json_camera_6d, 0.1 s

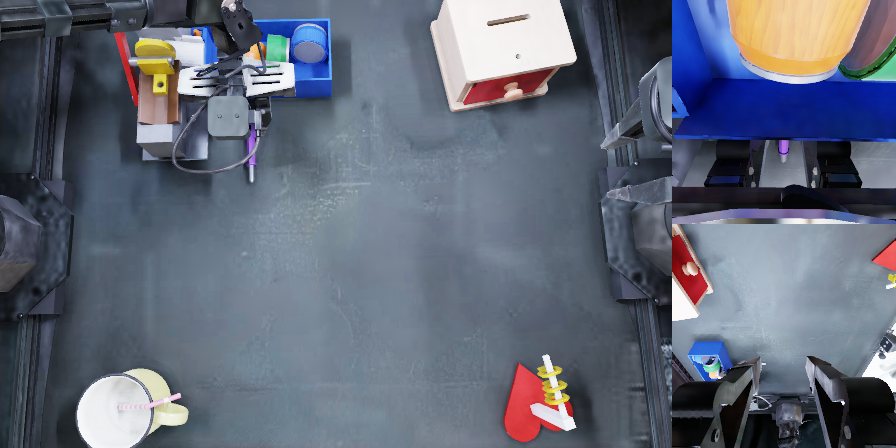R 254 -50 470, -42 17 89, 2 98 -18, 39. L -127 -139 767, 1 54 84, 100 -6 2, 25. Camera 744, 0 -18 -98
{"right": {"position": [0.254, -0.050, 0.470], "rotation": [0.905, 0.063, 0.420, 0.016, 0.983, -0.183], "gripper": 0.039}, "left": {"position": [-0.127, -0.139, 0.767], "rotation": [-0.066, -0.841, 0.537, 0.998, -0.062, 0.025], "gripper": 0.025}}

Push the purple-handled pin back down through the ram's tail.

{"right": {"position": [0.254, -0.050, 0.470], "rotation": [0.906, 0.063, 0.420, 0.016, 0.983, -0.183], "gripper": 0.040}, "left": {"position": [-0.127, -0.151, 0.726], "rotation": [-0.051, -0.898, 0.436, 0.998, -0.060, -0.007], "gripper": 0.000}}
